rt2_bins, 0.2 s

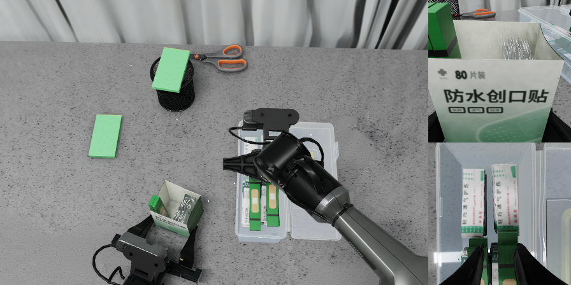R 346 -66 83, 38 0 -92, 1 -100 0, 24. L 241 111 32, 92 -33 -21, -34 -94 -1, 76. Camera 3 5 859, 45 4 -89, 4 -100 -2

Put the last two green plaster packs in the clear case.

0 122 135 147 130 111 139 197 128 128 128 128 128 128 66
